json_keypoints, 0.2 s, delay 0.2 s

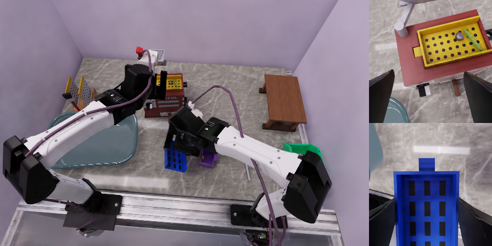R 192 11 140, 33 38 -87, -3 -91 -41, 74. L 391 121 248, 90 -6 -43, -9 -99 -6, 86. Camera -104 -37 849, 49 3 -87, 7 -100 1
{"right": {"points": [152.2, -34.3, 244.2, 193.0, 53.6, 159.2, 190.3, -32.2, 121.1]}, "left": {"points": [283.0, 127.6, 298.7, 386.6, 68.2, 244.5, 396.2, 173.4, 250.8]}}

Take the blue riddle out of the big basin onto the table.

{"right": {"points": [128.4, -17.8, 210.3, 192.6, 27.4, 115.7, 191.7, -25.1, 105.2]}, "left": {"points": [339.8, 118.6, 289.6, 444.8, 78.9, 221.8, 430.6, 184.0, 221.2]}}
